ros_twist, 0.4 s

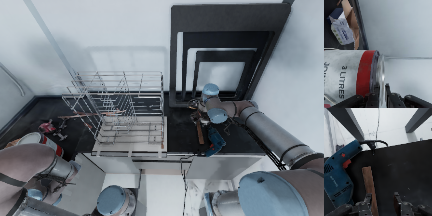R 430 -148 184, 0 0 -100, 17 99 0, 40. L 209 830 233, 76 63 -14, 10 9 99, 12. Camera -78 72 945, 65 3 -76, 3 -100 -2

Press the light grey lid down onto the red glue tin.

right_twist: {linear: {x: 0.000, y: 0.000, z: 0.000}, angular: {x: 0.00, y: 0.00, z: 0.00}}
right_gripper: {position: 0.040}
left_twist: {linear: {x: -0.007, y: -0.005, z: 0.045}, angular: {x: -0.45, y: 0.57, z: -0.01}}
left_gripper: {position: 0.006}
